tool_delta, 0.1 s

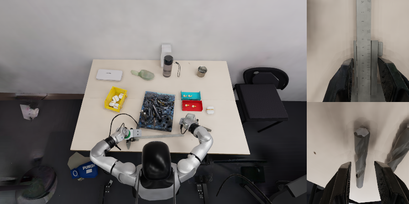R 276 1046 316, 32 94 -14, 41 0 91, 28. L -136 1063 263, 37 93 2, 5 0 -100, 29. Camera 1076, -1 89 45, 100 1 0

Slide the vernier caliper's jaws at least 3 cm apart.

R503489480501512491506 L500500500500500500471
